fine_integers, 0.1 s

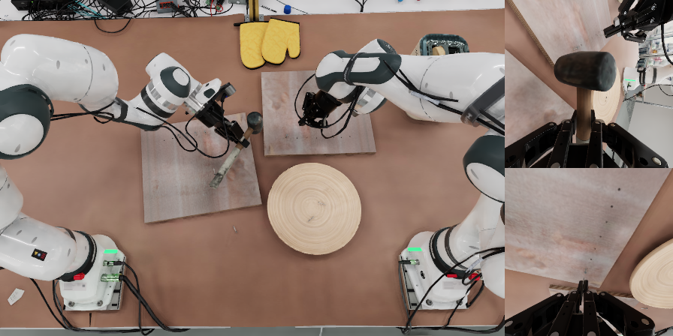R 413 -145 109, -9 48 -87, -95 -29 -6, 6. L 332 50 123, -45 -67 -59, -34 -48 81, 26. Camera -97 -4 1034, 36 3 -93, -1 -100 -3
41311,-14535,10933,-22217,16152,5250,610,33202,4961,12343,21216,-6595,-3155,2566

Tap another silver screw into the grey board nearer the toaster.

40353,-14401,6380,-22201,16734,5815,0,33202,4961,12343,21216,-6595,-3155,22
